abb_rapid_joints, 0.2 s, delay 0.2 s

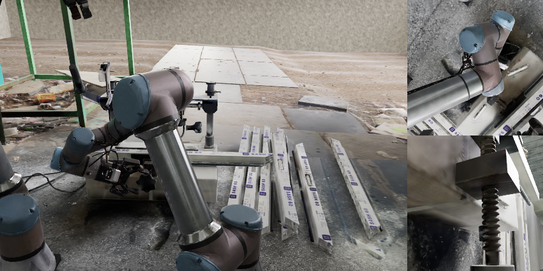R joints 145 -62 95 -72 -137 -112, 312 19 149, 28 -86 -43, 1 -45 89, 87. L joints 38 -99 37 -42 -94 -1, 262 157 718, 11 -24 -96, 78 62 -7, 87. Camera -765 -224 772, 93 2 -37, 3 -100 1
T_ROB_R: MoveAbsJ [144.5,-61.9,95.4,-72.5,-137.2,-112.4], vmax, fine, tool0;
T_ROB_R: g_MoveTo 87.0;
T_ROB_L: MoveAbsJ [38.1,-98.8,36.5,-42.1,-93.8,-1.3], vmax, fine, tool0;
T_ROB_L: g_MoveTo 87.2;

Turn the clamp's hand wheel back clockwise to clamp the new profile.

T_ROB_R: MoveAbsJ [145.1,-58.1,93.7,-64.7,-140.9,-107.0], vmax, fine, tool0;
T_ROB_R: g_MoveTo 87.3;
T_ROB_L: g_MoveTo 87.6;
